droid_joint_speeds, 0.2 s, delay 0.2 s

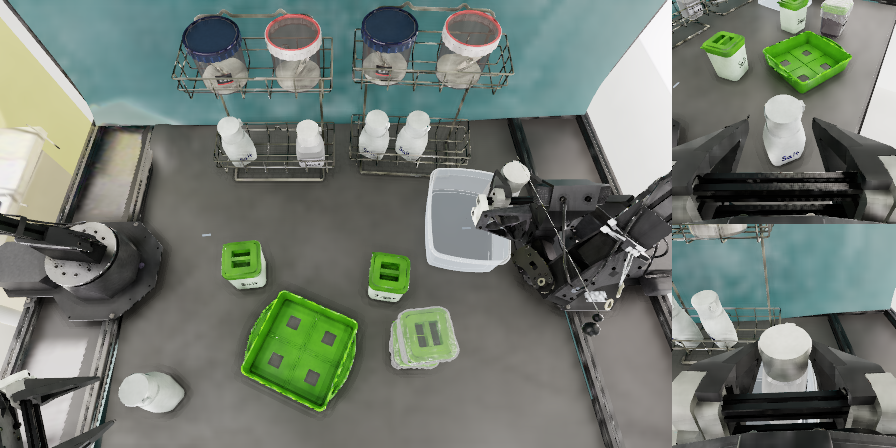R joints 36 -8 59 -55 104 147, 87 -295 190, 98 -3 -17, -2 -100 2, 38. L joints -97 14 30 49 100 -143, -244 336 143, 47 -81 -34, -87 -49 -2, 59. Camera -258 -1 701, 45 0 -89, -2 -100 -1

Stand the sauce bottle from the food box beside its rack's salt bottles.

[0.00, 0.00, 0.00, 0.00, 0.00, 0.00, 0.58, 0.00, 0.00, 0.00, 0.00, 0.00, 0.00, 0.06]
